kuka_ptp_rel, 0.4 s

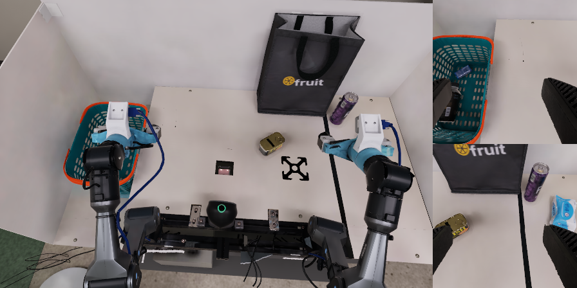R joints -13 40 -60 8 64 -13, 219 -301 448, 78 -4 -62, -1 -100 6, 96. L joints 7 41 -60 -3 64 7, 216 312 438, 75 8 -65, 7 -100 -5, 96. Camera -197 44 1093, 50 3 -87, 6 -100 0

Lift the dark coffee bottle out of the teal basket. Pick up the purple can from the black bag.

R: PTP_REL {A1 -17.52, A2 16.76, A3 2.08, A4 21.50, A5 -6.94, A6 -34.06}
L: PTP_REL {A1 17.79, A2 12.34, A3 8.33, A4 -7.37, A5 -7.97, A6 18.93}
L: GRIP(87.6)
